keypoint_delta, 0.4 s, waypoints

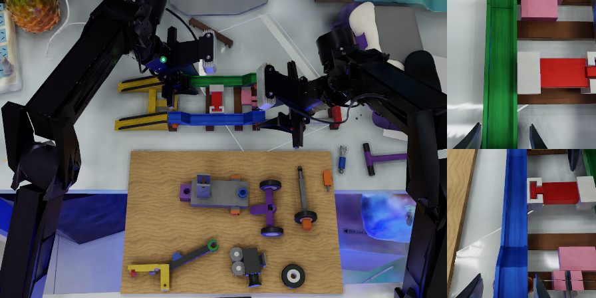R 79 814 396, -77 64 -2, -1 1 100, 32. L -48 833 477, 57 82 0, 1 -1 -100, 33. Camera 855, 1 93 37, 100 -1 0

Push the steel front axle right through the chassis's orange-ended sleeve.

R521481498500501499501500508 L485476498503499499503497508
